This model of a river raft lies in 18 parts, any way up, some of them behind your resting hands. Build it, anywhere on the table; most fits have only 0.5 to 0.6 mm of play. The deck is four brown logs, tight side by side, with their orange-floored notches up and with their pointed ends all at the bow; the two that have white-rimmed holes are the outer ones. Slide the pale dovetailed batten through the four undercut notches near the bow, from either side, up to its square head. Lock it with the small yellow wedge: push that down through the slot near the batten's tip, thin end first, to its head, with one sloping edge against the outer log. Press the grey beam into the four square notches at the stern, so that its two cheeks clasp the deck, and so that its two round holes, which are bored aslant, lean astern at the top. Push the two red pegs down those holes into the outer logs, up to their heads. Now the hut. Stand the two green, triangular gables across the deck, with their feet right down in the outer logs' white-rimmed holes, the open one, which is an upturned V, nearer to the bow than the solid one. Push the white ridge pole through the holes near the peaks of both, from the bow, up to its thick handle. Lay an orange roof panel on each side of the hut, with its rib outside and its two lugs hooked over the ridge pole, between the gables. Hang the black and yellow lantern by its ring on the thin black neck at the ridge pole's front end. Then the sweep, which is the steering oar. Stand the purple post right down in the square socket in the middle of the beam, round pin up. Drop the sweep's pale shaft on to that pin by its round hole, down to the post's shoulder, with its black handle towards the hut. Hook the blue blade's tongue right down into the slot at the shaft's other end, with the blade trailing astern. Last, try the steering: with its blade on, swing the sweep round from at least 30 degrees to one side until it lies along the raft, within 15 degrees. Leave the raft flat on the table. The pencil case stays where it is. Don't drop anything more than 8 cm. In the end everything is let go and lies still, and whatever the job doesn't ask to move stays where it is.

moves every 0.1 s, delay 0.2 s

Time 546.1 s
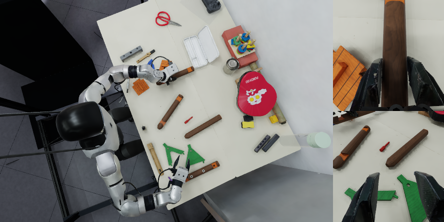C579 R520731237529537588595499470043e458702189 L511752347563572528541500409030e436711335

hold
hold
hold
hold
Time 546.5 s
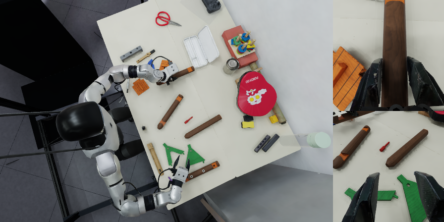C579 R520731237529537588595499470043e458702189 L511751347564572528541500409030e436711335

L498494494
L495488488
L491491478500501500490
L489499473
L489503473500502500490
L492502476
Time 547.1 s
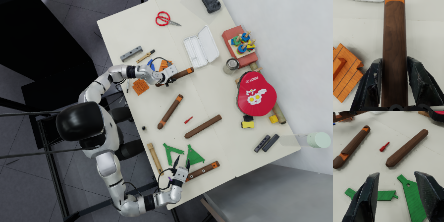C579 R520731237529537588595499470043e458702189 L509749342563572529541501409030e434713335

L496501485
L498505490
L498509494
L497512493
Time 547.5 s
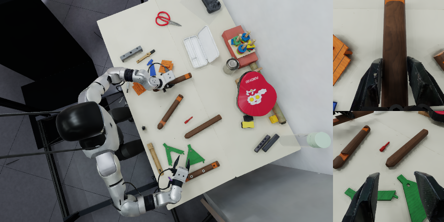C579 R520731237529537588595499470043e458702189 L507749337564571528539500408030e432715335

L498511494501501500490
L498511495
L498510495
L498511494
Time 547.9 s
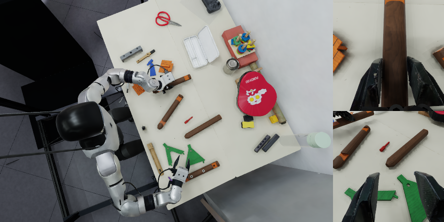C579 R520731237529537588595499470043e458702189 L506752335564571527540500408030e432717334

L498509495
L498506496
L498504498
L499504498
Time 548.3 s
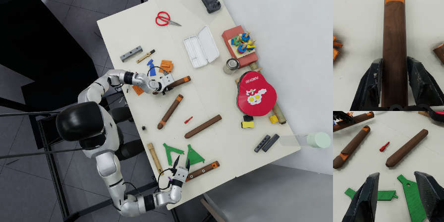C579 R520731237529537588595499470043e458702189 L506754334565571527539500408030e431718333

L499504498
L499504499
L499503499
L499502499
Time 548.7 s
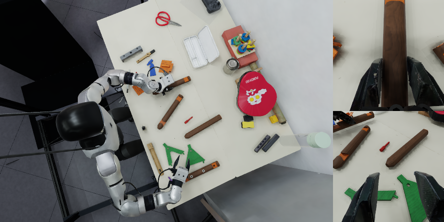C579 R520731237529537588595499470043e458702189 L506754334565571527539500408030e431718333

hold
hold
hold
hold
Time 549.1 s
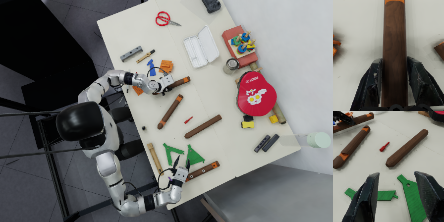C579 R520731237529537588595499470043e458702189 L505755334564571527539500408030e431719333

L500504500
L500509500
L500511501
L500511502
L500507502500500500514
L500504501500500500514
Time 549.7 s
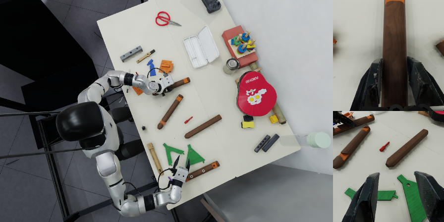C579 R520731237529537588595499470043e458702189 L506757333565571527539500408030e431719332

L499501501500500500510
L498502502
L498502501
L499502501
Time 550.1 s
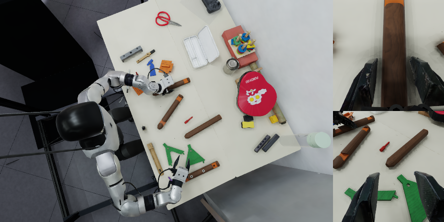C579 R520731237529537588595499470043e458702189 L506758333565571527538499408042e430719332

L497497501
L495493500
L492485497
L491480494
L490477493
L489477492
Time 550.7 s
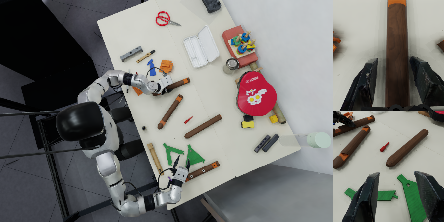C579 R520731237529537588595499470043e458702189 L504754334565571528539501408042e429719334

L493484494
L496492496
L499498498
hold
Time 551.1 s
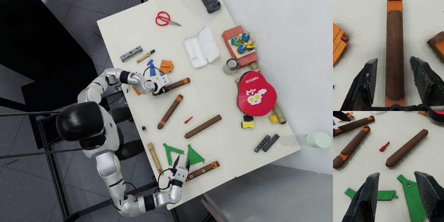C579 R520731237529537588595499470043e458702189 L501749332565571528538501408042e428718335

hold
hold
hold
hold
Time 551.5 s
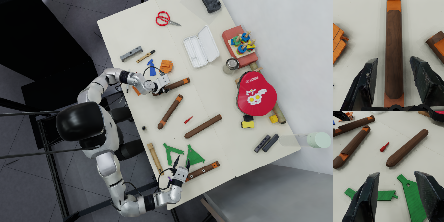C579 R520731237529537588595499470043e458702189 L501748332565571527538500408042e428718335

hold
hold
L499499501493500498512
L498498502485500495512
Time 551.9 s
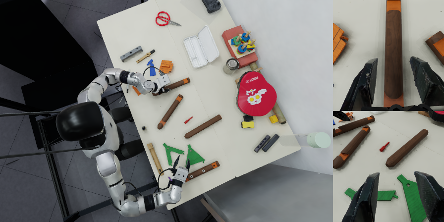C579 R520731237529537588595499470043e458702189 L501748331565571527538500408042e427717335

L498496504480500492507
L499494504479500490500
L500494503486500493500
L500494503486500493500e490507497
